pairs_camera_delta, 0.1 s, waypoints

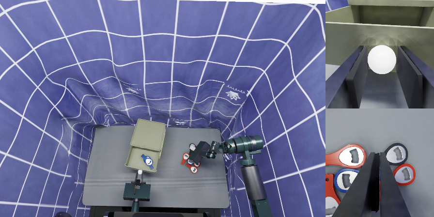R 214 302 1346, -23 11 97, 62 -75 23, 0. L -144 412 1183, 4 -72 69, 100 5 -1, 27. Camera 1414, 1 -49 -87

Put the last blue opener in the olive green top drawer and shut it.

R: position x=+75 y=-9 z=+3 rotation rx=+2.5 ry=-0.9 rz=+4.8 | L: position x=+0 y=+0 z=+0 rotation rx=-0.1 ry=-0.2 rz=+0.1 grip=-27
